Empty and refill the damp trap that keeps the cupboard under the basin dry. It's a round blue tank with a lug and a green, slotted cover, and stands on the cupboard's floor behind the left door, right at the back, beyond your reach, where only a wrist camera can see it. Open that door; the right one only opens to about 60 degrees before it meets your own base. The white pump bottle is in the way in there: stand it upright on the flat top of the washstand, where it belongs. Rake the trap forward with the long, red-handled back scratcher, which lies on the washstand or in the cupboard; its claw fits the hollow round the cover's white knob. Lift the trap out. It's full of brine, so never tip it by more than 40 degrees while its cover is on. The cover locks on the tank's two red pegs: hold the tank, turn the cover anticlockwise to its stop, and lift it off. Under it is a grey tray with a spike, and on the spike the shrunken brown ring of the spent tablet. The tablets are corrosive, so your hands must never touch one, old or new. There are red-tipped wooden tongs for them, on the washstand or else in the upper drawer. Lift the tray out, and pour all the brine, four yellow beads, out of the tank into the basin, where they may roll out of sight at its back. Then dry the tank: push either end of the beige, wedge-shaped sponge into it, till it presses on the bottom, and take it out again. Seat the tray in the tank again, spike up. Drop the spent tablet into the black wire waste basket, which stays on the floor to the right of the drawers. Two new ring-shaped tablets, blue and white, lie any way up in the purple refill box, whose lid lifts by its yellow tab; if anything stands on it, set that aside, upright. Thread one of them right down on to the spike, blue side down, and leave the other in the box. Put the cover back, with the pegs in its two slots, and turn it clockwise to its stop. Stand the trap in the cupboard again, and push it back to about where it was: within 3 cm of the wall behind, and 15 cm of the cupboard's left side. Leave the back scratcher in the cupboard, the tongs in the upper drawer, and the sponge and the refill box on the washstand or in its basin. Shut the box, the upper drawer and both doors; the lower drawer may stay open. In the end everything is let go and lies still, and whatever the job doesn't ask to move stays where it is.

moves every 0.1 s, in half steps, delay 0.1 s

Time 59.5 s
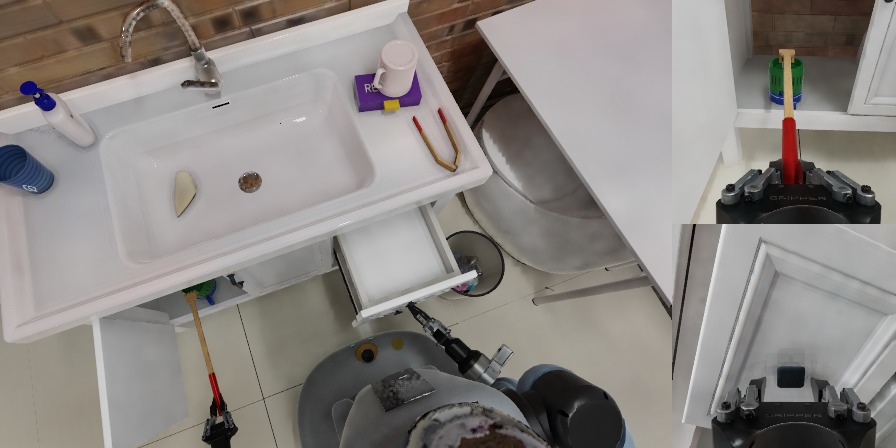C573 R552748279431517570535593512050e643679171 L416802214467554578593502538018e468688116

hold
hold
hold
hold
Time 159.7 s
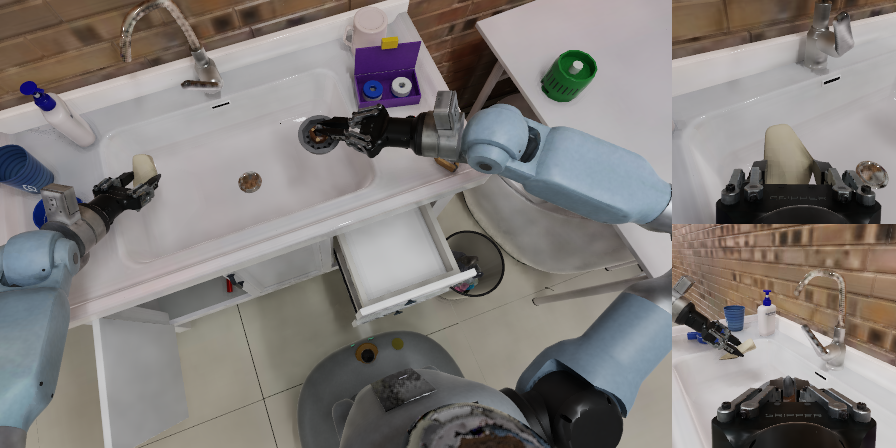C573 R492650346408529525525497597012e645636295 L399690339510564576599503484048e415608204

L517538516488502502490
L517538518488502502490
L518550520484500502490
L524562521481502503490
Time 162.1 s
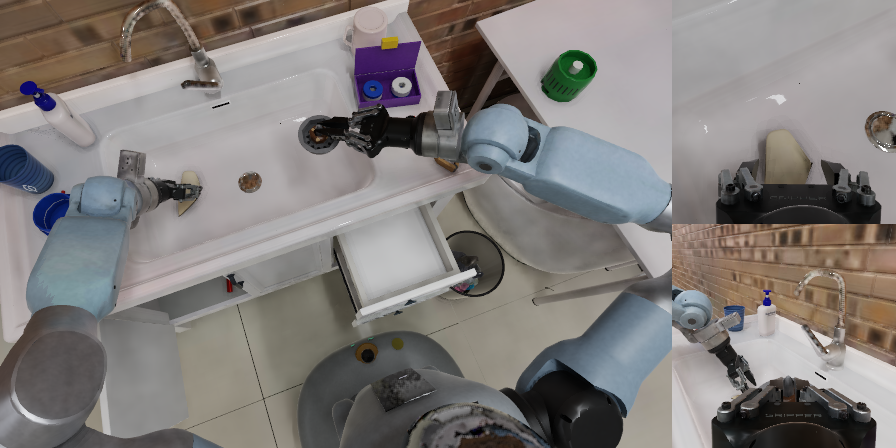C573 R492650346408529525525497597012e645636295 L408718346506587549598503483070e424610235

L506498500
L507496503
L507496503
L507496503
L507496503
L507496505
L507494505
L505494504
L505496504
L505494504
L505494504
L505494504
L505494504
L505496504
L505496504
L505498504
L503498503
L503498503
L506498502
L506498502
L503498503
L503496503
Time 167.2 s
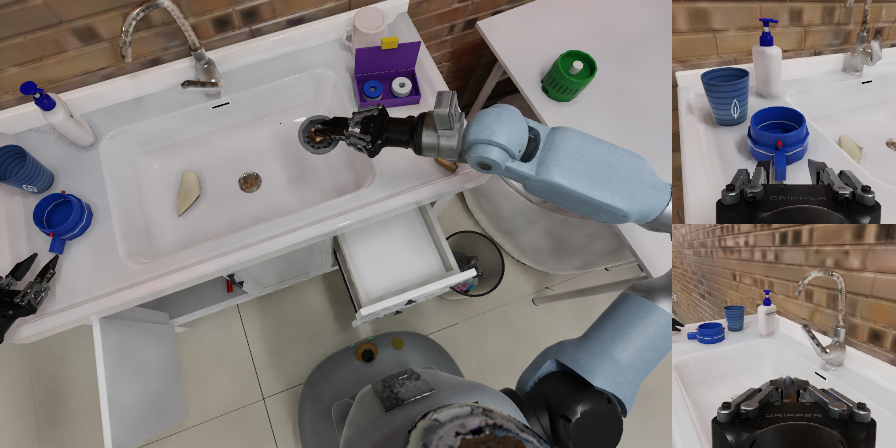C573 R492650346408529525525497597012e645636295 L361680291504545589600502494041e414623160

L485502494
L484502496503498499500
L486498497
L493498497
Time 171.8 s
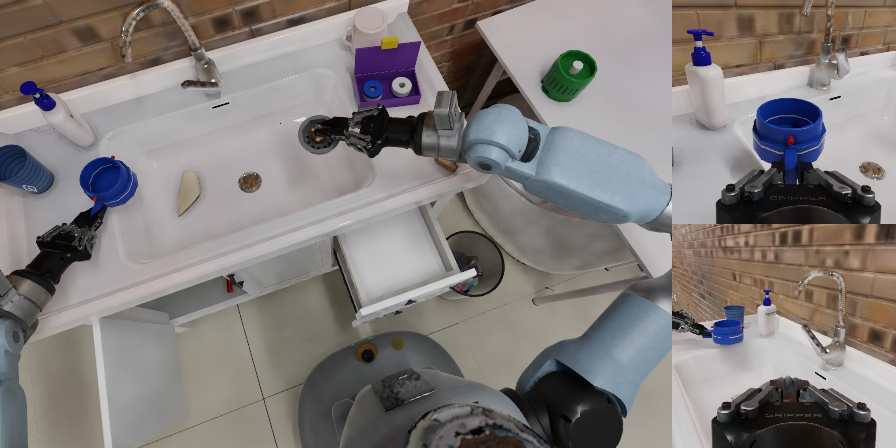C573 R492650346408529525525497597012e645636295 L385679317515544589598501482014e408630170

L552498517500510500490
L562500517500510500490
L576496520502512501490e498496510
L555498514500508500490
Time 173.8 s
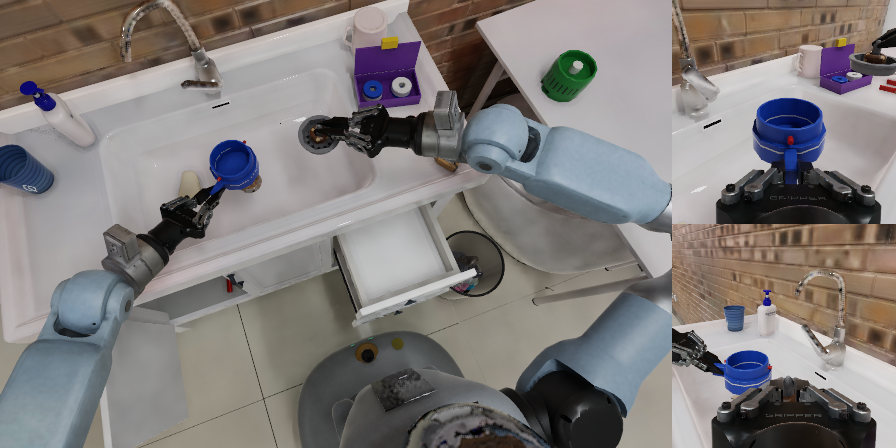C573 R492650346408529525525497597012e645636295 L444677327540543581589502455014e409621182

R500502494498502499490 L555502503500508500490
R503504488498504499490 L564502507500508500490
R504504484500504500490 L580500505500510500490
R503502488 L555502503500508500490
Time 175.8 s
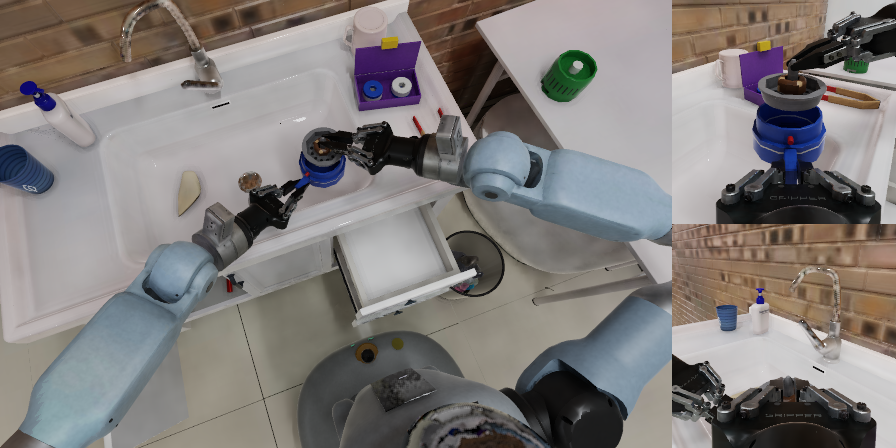C573 R494652341410529532533499594012e648636292 L485678331554544571579501439014e412612202

L504498502
hold
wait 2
R498516499
R496534498501500498490
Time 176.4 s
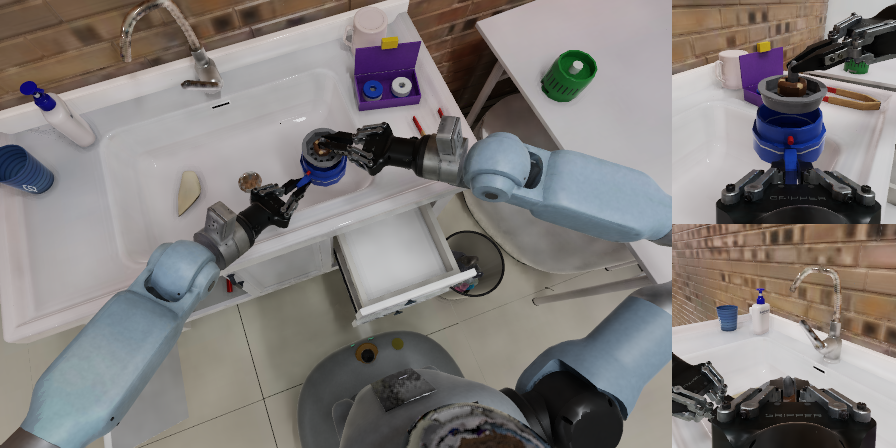C573 R494652341410529532533499594012e648636292 L486678331554544571579501439014e412611202

R498538499
R498528499
R498520499
R501522498
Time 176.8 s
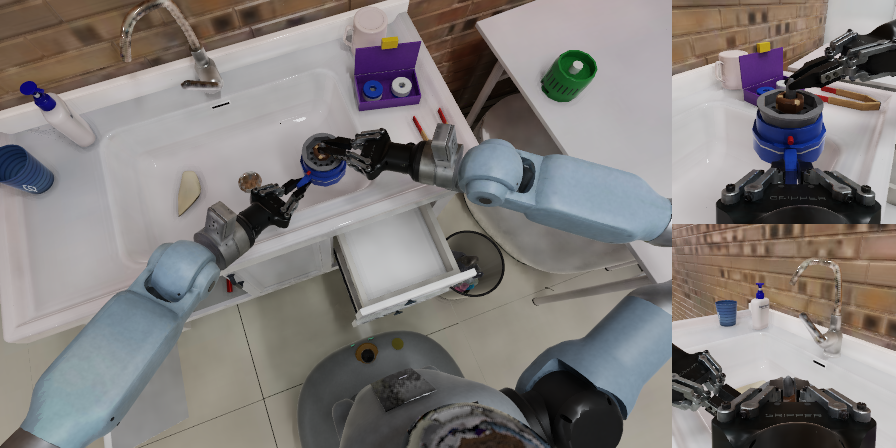C573 R493657341410529532533498594012e648637293 L486678331554544572579501439014e412611202

R499516497498500499518
R499510497498500499518
R499504497500500500516
R499504497501500498505
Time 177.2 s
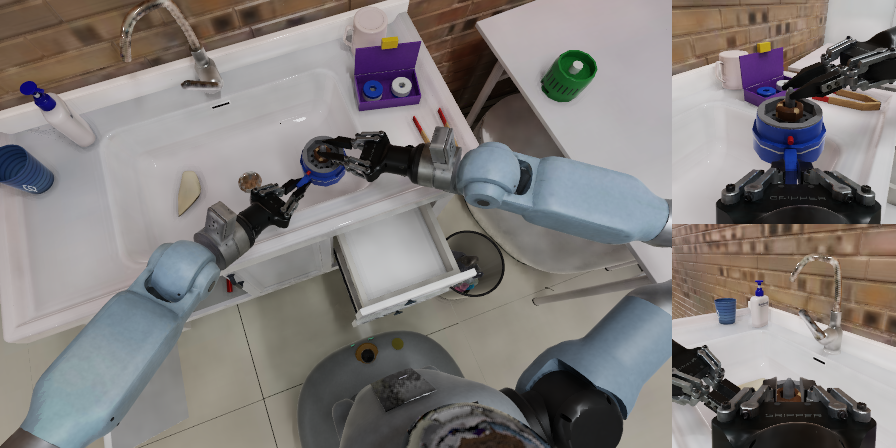C573 R493659341410529532533499594027e648638293 L486678331554544572579501439014e412611202

R501504498
hold
hold
R526466489
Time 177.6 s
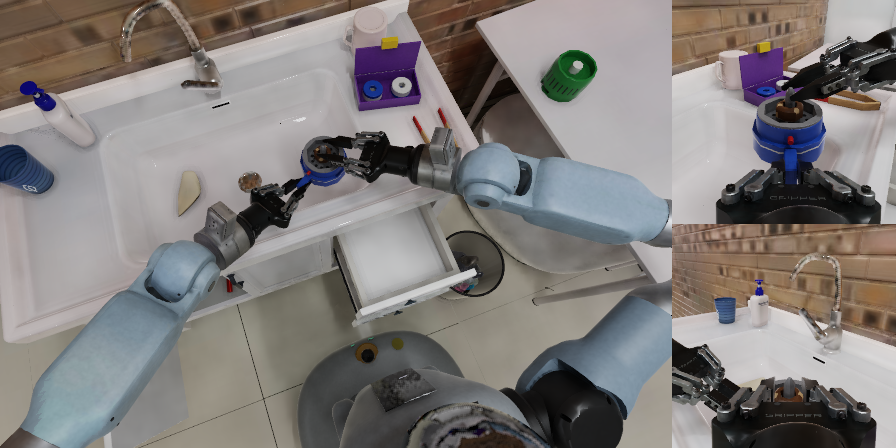C573 R493659341410529533534498594029e648638292 L486678331554544572579501439014e412611202

R553428481
R538434487
R509476495
R500504496
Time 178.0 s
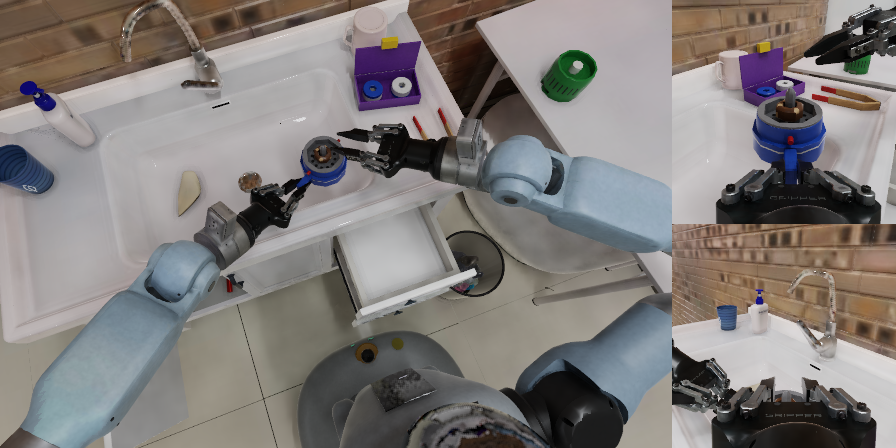C573 R500650339410529533534498594029e653638287 L486678331554544572579501439014e412611202

hold
hold
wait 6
R511504505500488489540
R522508509501478477540
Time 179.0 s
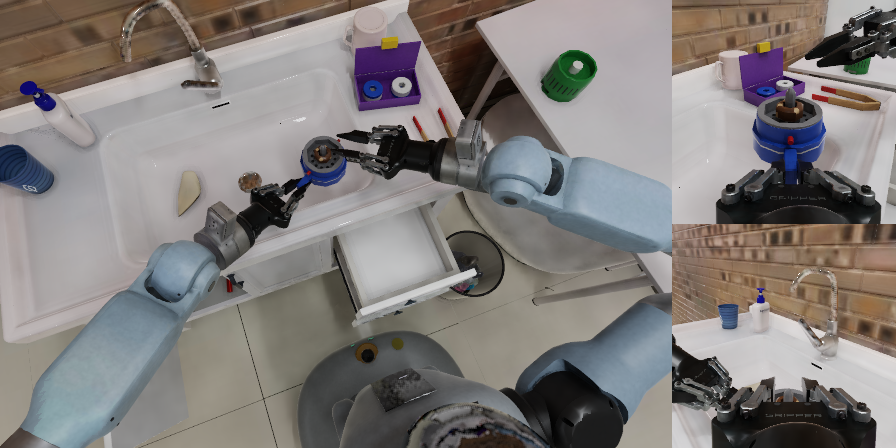C573 R500651337410531530531498595035e653638287 L486678331554544572579501439014e412611202

R531500530502480475530
R530500527502478475511
R530502527502478473500
R530500527502478473500e467438512
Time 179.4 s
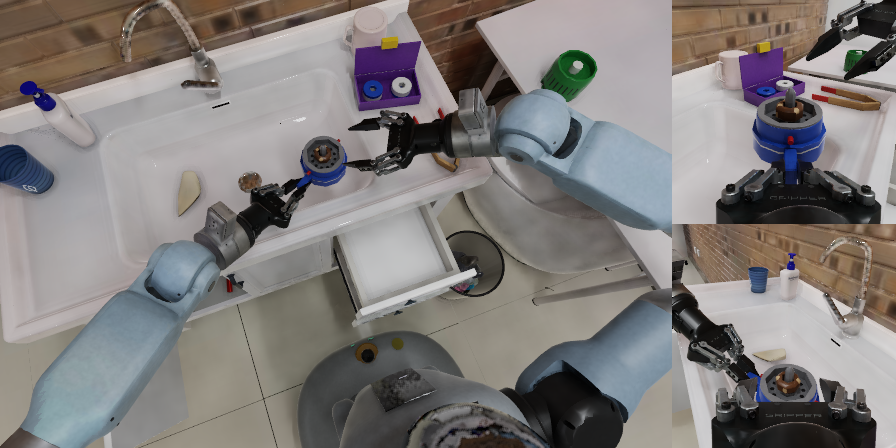C573 R505653339414549513511493599069e650633289 L486678331554544572579501439014e412611202

R528500527504478476500e461430510
R531502530504480474500
R530502527502480473500
R528500527504478474500
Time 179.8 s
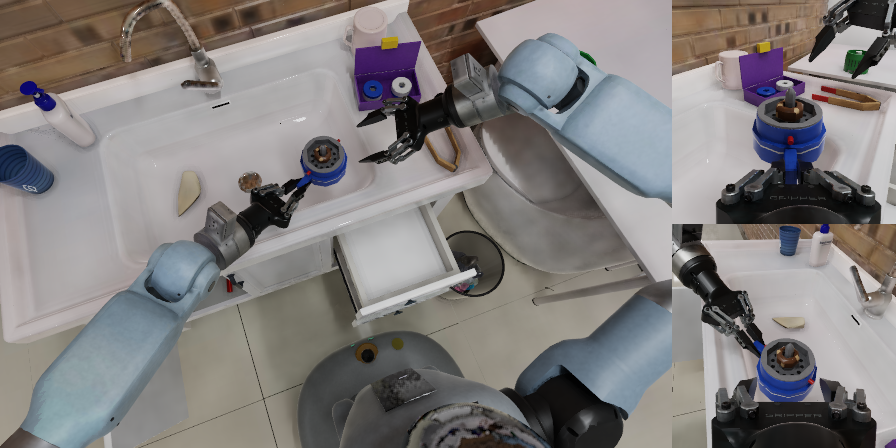C573 R511655341424565499491492599069e641621292 L486678331554544572579501439014e412611202

R530502527504478474500e440434510
R531504525504478474500e437434507
R534506529509480473500
R532506526511480474500
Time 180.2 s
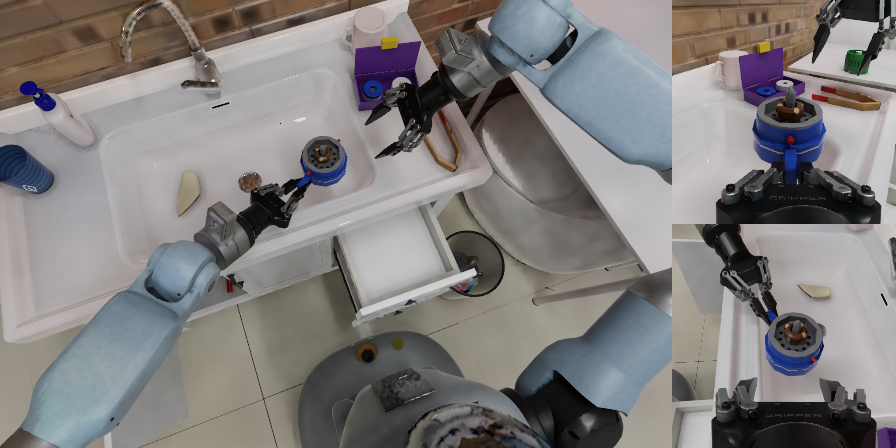C573 R516657343440579488472493596069e629610295 L486678331554544572579501439014e412611202

R531508524513478473500
R531508524515478474500e448456496
R532508522518480477500e455456488
R537510521521480476500
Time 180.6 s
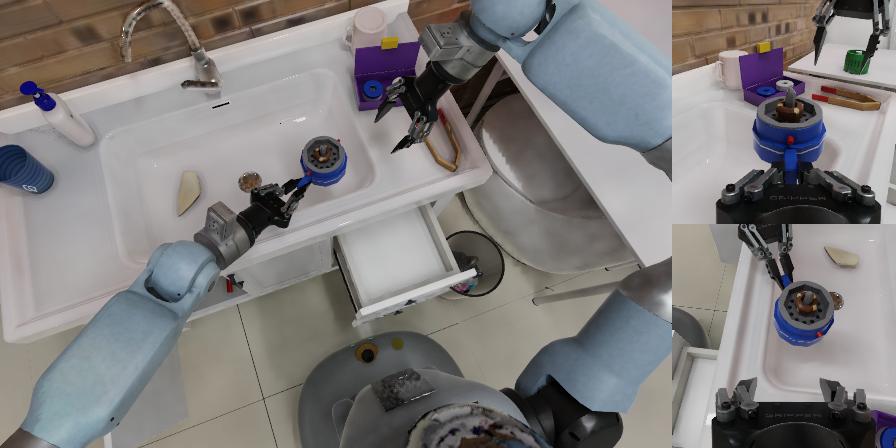C573 R523660347458590487454491589069e619602296 L486678331554544572579501439014e412611202

R537512520521480476500
R534512518522480477500
R533514515524480479500e483462472
R532514511525480480500e486458466
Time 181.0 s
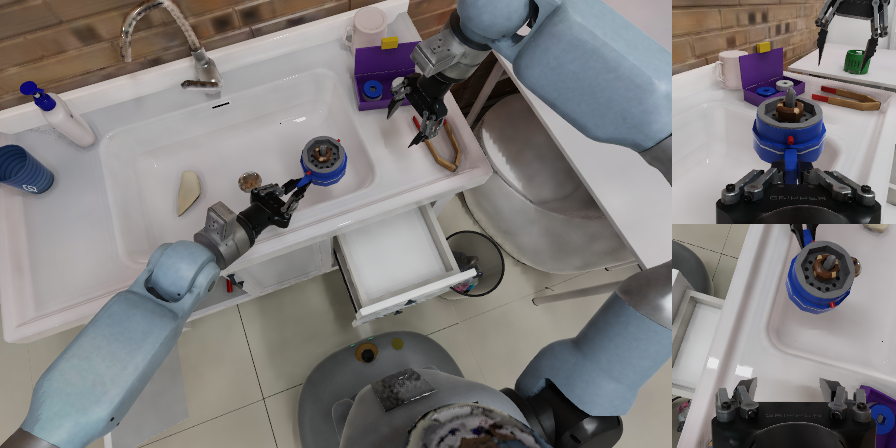C573 R530663350475597497440487579069e614596293 L486678331554544572579501439014e412611202

R536516513526480478500
R534516512526480478500
R531516508524480479500
R531516508524478479500e494468463
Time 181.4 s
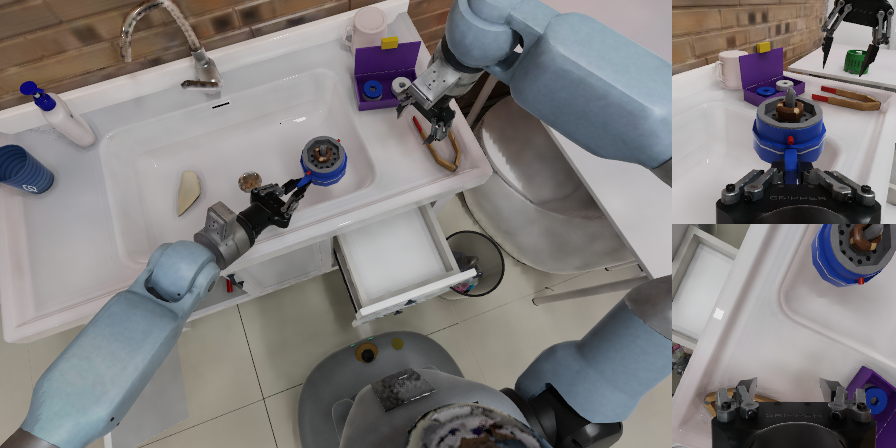C573 R537667353489599513428483567069e613590287 L486678331554544572579501439014e412611202

R532516511523476481500e494466461
R535516510523476481500
R533518509522474483500
R528518505519470484500
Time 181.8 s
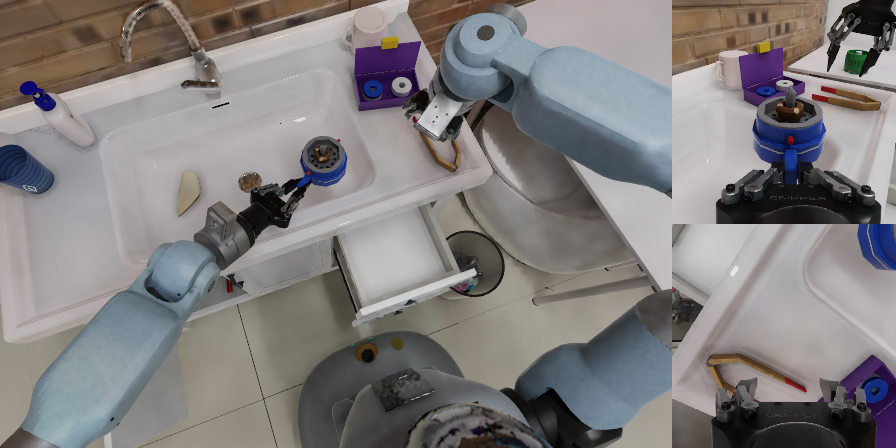C573 R544671356499596529415483551069e614586281 L486678331554544572579501439014e412611202

R526518504514468486500
R524518505512466487500
R523516507511466489500
R520516504507466492500
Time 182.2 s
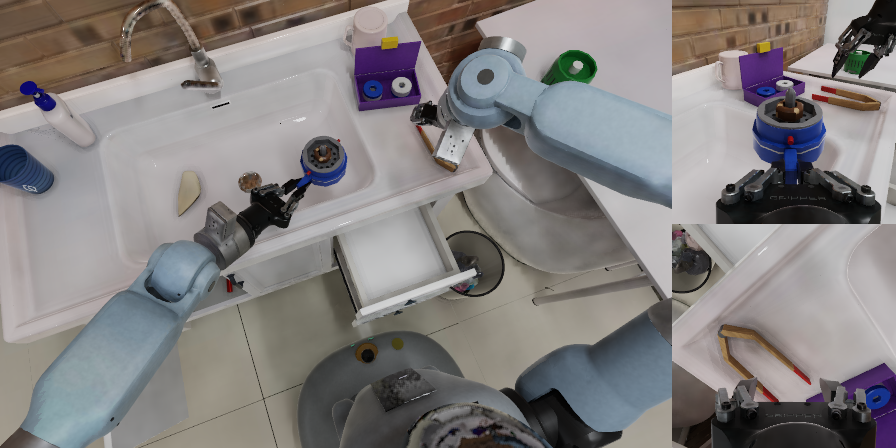C573 R551675358500592540405488527069e619586278 L486678331554544572579501439014e412611202

R518516503505464493500
R516516504505464493500
R514514503502464494500
R513514501502462494500
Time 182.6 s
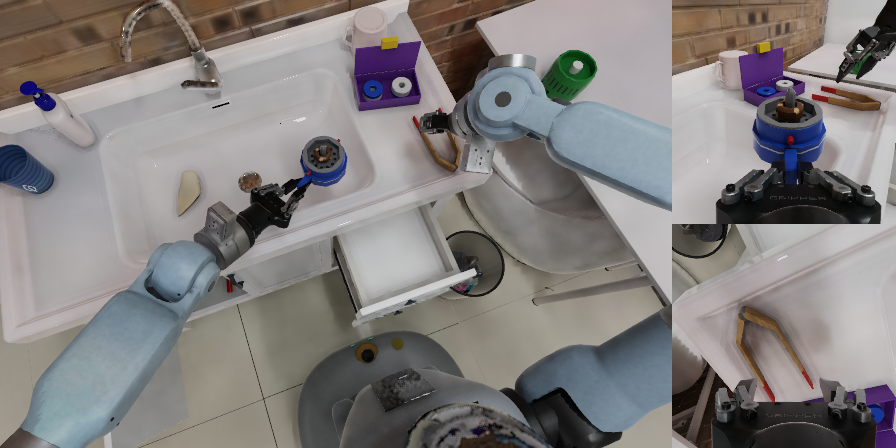C573 R555678359494590543400493501069e628590277 L486678331554544572579501439014e412611202

R514512503502466496500
R510512502502472496500
R507508503502478496500
R503506499498488499500
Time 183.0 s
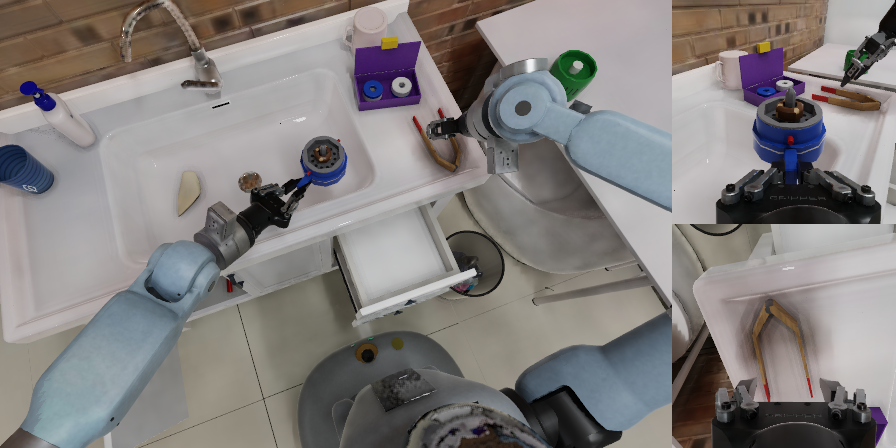C573 R559680360487590542402497478069e636596277 L486678331554544572579501439014e412611202

R502504501500488500500
R502502505503482499500
R505506504501480498500
R504506502501482498500
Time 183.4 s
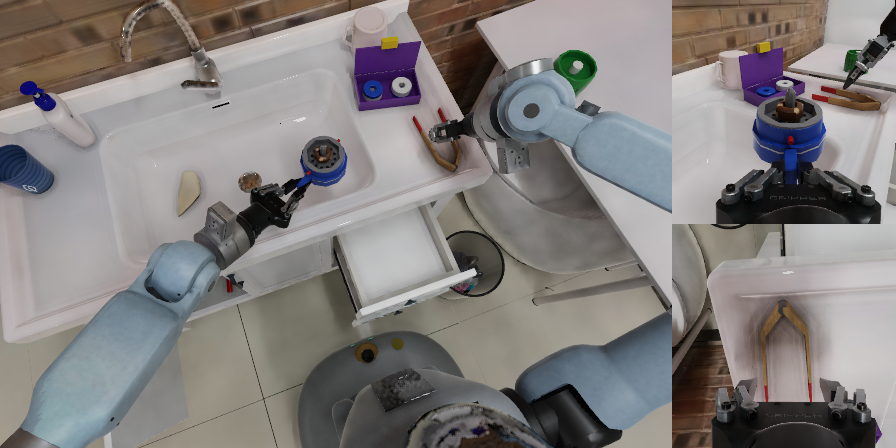C573 R560682361484590541406498467069e639600277 L486678331554544572579501439014e412611202

R501500503501492498500
Re495490496
R497496501
hold
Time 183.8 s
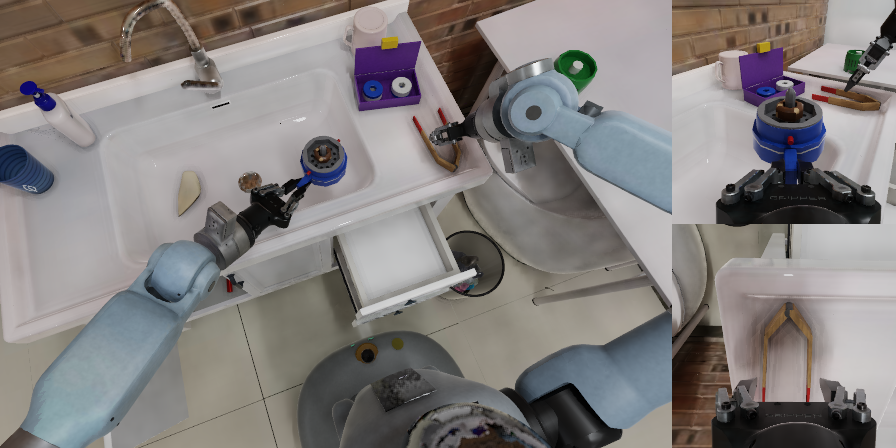C573 R561682361483590540408499462069e640601277 L486678331554544572579501439014e412611202

hold
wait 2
R498502504
R498508506
R498512506
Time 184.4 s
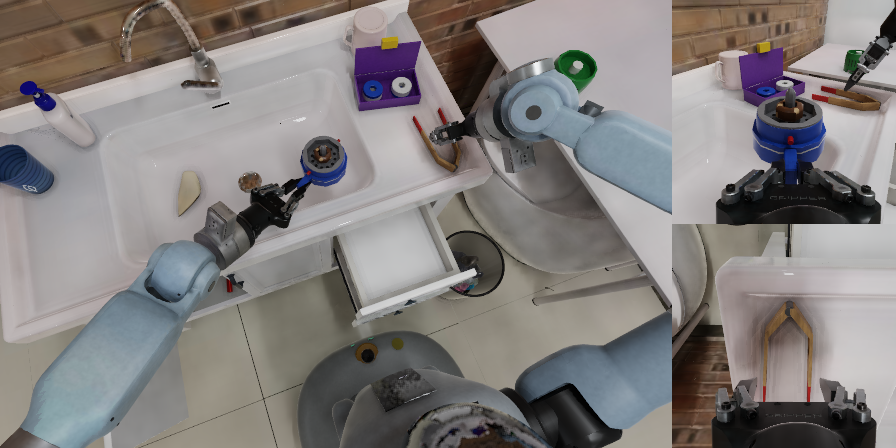C573 R561682361483590540407499462069e640601277 L486678331554544572579501439014e412611202

R498510504
R498510506e484482496
R496510505e481478494
R502510505
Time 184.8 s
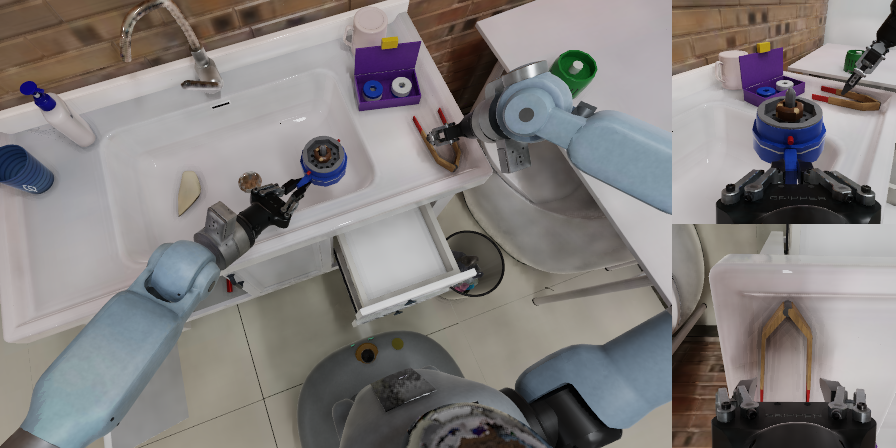C573 R560685362482590540408499462069e639600278 L486678331554544572579501439014e412611202

R500510504
R498510504
R498512506e484482498
R498512506e480478496
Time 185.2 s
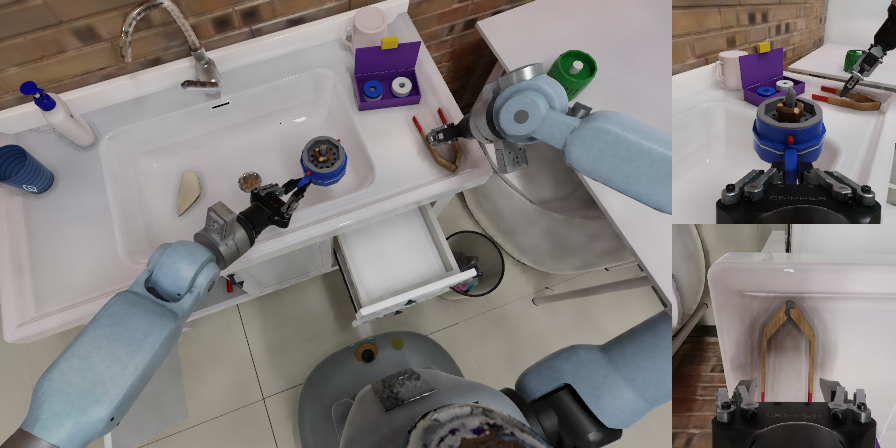C573 R559687363482590540408499462069e637599278 L486678331554544572579501439014e412611202

R504510506
R500510504
R498510506
R498512504e481484499
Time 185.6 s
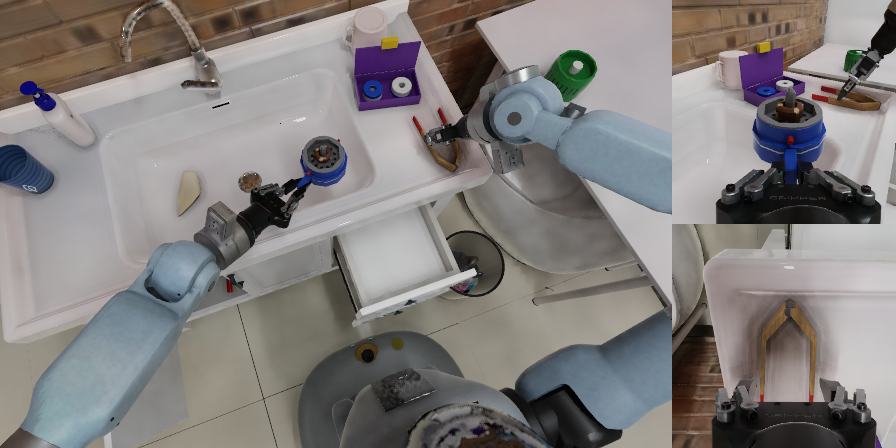C573 R559689364483590540407499462069e634596278 L486678331554544572579501439014e412611202

R496510505e477480497
R498508504
R498508504
R499508502
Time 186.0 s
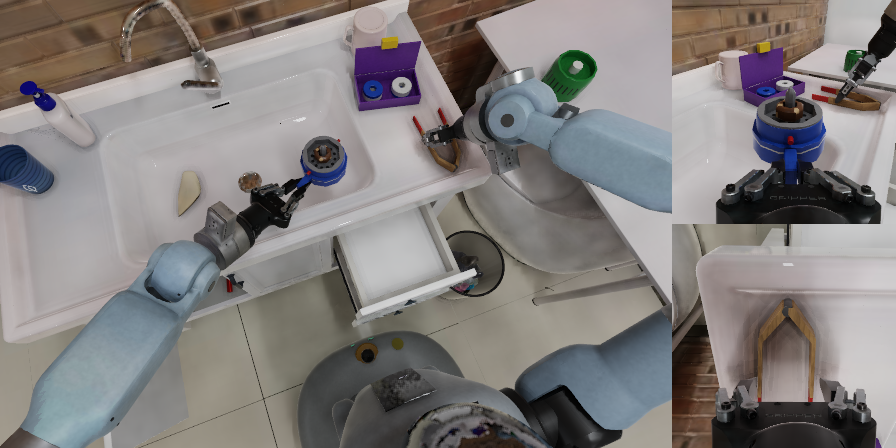C573 R558691364483590540407499462069e631594278 L486678331554544572579501439014e412611202

R499504502e490492498
Re490490498
hold
R499498502500502500479
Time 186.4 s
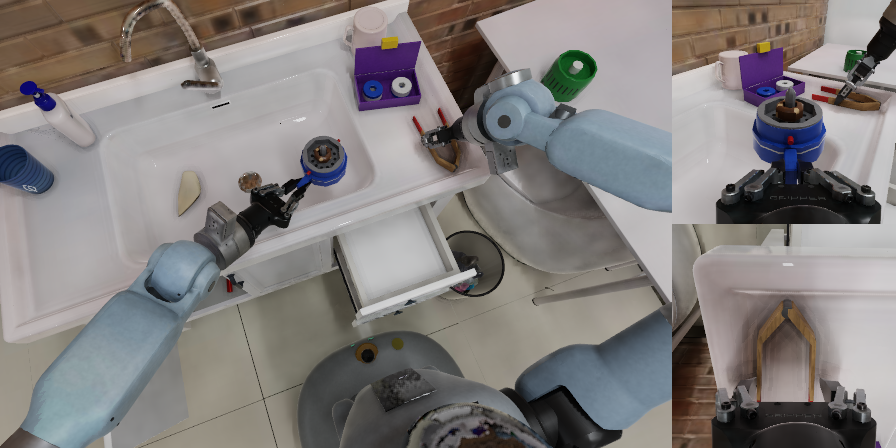C573 R558692364483590540407499462069e630593278 L486678331554544572579501439014e412611202

R499498502500502500479
R502500501500500500485
R502500501500500500495
hold
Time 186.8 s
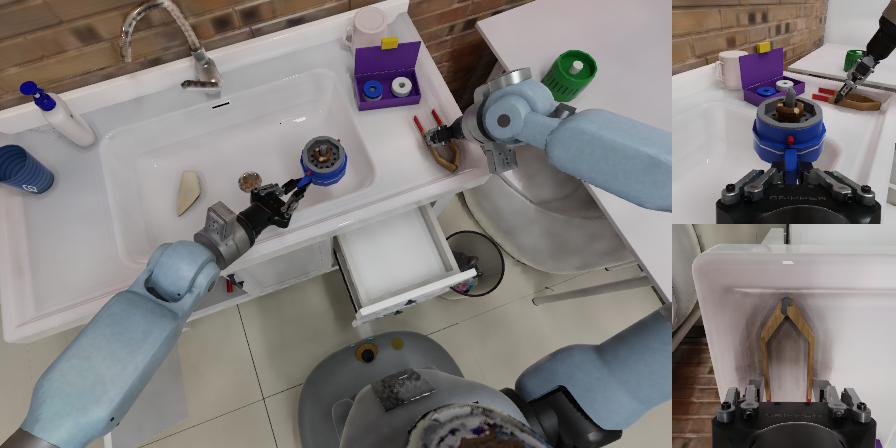C573 R558691365483590540407499463051e630593278 L486678331554544572579501439014e412611202

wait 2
R494484498502500501500
R489468495
R485458494506500502500
R483456495507498503500
